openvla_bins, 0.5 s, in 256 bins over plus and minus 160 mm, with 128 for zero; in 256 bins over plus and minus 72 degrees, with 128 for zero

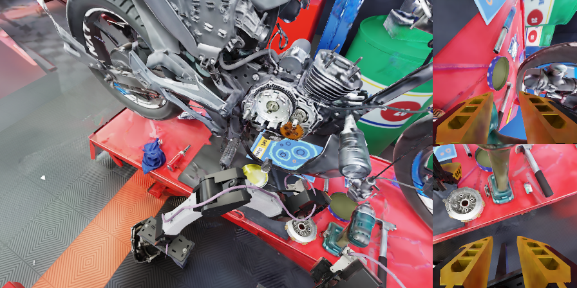R 336 379 605, 43 21 88, 68 57 -47, 36. L 400 220 782, 82 1 57, 41 -70 -58, 37. Camera 838, 0 -63 -78

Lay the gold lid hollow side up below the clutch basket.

128 128 128 128 128 128 101 70 116 114 120 131 114 126
